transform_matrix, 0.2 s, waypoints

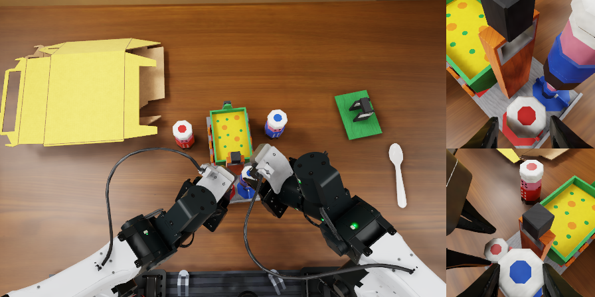R 213 -41 172, 46 64 -61, 80 -61 -4, 31. L 201 27 111, 58 -48 -66, -64 -77 1, 40. Camera 28 21 917, 31 0 -95, -1 -100 0
right matrix: 0.392 0.795 0.463 0.213 0.467 -0.605 0.645 -0.041 0.793 -0.037 -0.609 0.172; gripper: 0.031
left matrix: 0.510 -0.636 0.580 0.201 -0.414 -0.772 -0.482 0.027 0.754 0.006 -0.657 0.111; gripper: 0.040

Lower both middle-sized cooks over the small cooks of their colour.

right matrix: 0.409 0.775 0.482 0.215 0.457 -0.631 0.627 -0.045 0.790 -0.036 -0.612 0.161; gripper: 0.020
left matrix: 0.478 -0.637 0.604 0.201 -0.384 -0.770 -0.509 0.041 0.790 0.011 -0.613 0.156; gripper: 0.039
